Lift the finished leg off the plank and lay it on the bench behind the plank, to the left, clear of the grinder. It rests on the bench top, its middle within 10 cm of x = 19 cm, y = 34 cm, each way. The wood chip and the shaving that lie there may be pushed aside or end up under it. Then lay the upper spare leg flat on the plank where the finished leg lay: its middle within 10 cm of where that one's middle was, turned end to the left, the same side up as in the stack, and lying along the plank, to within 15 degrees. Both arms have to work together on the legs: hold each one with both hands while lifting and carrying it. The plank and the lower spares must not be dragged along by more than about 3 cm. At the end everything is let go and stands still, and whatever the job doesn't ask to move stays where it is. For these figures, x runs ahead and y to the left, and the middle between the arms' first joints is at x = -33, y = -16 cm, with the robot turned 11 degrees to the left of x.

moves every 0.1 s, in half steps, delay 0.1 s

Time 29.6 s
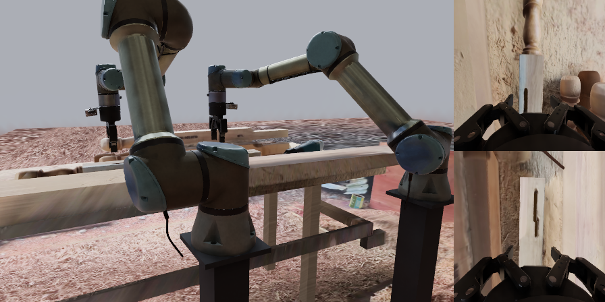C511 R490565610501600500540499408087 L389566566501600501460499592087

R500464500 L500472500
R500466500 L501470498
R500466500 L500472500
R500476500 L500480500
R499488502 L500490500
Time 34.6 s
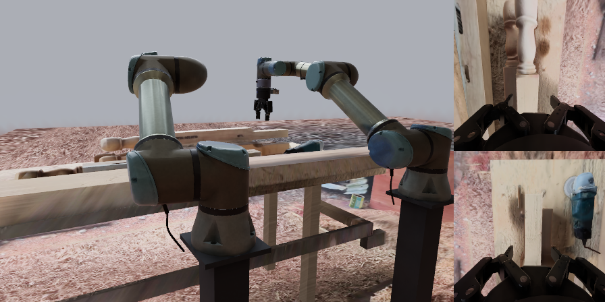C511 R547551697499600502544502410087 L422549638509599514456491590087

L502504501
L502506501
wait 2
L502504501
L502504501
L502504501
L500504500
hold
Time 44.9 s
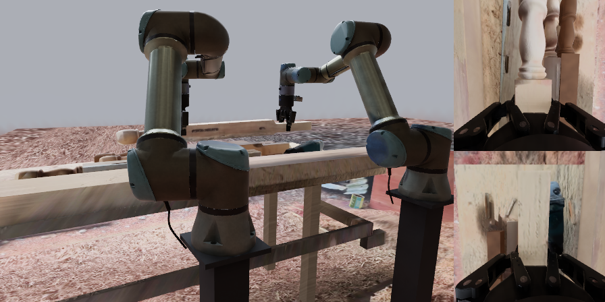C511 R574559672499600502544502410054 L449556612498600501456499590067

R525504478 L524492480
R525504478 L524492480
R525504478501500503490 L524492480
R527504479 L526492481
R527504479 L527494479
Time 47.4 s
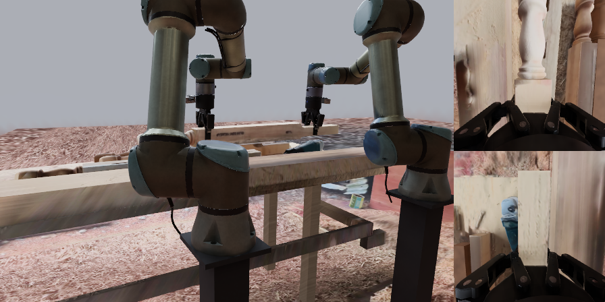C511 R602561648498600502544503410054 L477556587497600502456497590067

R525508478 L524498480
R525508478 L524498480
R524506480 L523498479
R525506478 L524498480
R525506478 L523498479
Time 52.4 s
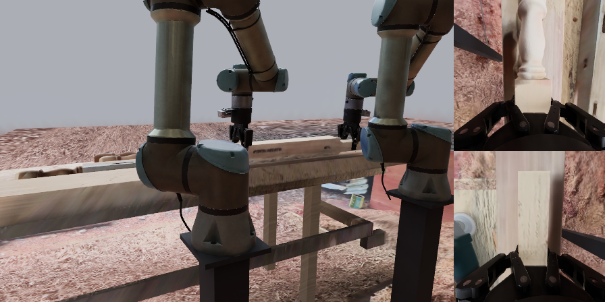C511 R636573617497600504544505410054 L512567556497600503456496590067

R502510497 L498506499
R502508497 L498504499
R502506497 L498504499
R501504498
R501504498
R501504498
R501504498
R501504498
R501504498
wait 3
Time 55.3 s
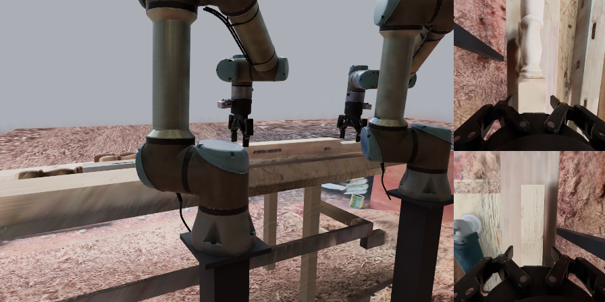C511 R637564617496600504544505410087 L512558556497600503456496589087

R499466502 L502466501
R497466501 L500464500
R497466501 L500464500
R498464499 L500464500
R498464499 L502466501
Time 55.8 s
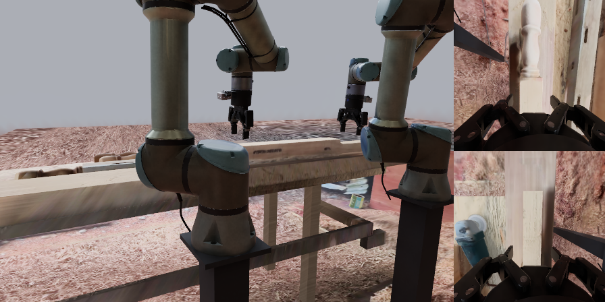C511 R637557617496600504544505410087 L512550556497600503456496589087

R497478501 L500478500
R497490501 L500490500
hold
hold
hold
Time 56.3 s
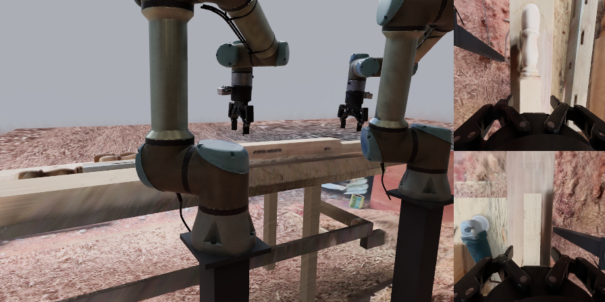C511 R637553617497600504544505410087 L512547556497600503456496589087

hold
hold
hold
hold
hold
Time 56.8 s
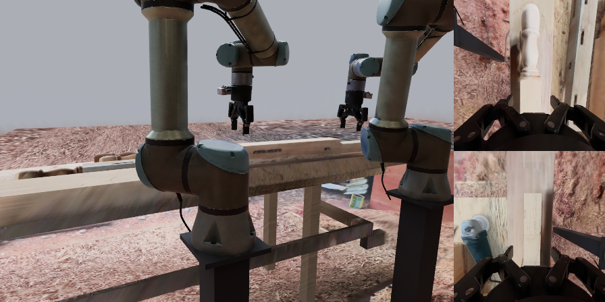C511 R636553617496600504544505410087 L512547556497600503456496590087

hold
hold
hold
hold
hold
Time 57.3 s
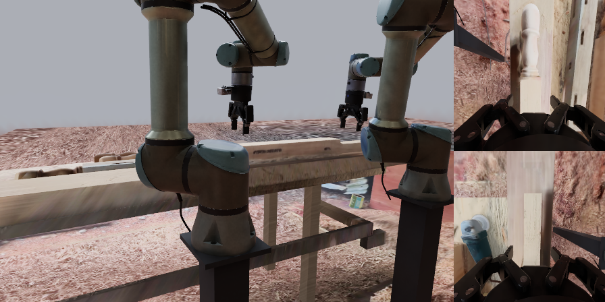C511 R636553617496600504544505410087 L512547556497600503456496590087

done
